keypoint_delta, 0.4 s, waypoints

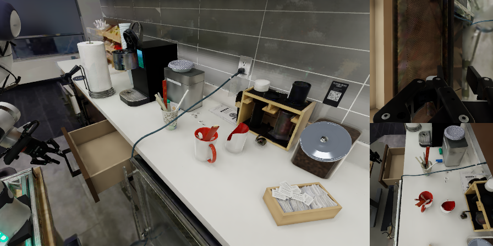R -602 626 630, 67 73 13, -60 63 -49, 37. Camera 722, 0 55 83, 100 -1 0

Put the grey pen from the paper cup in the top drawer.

R613352601456551457461512455
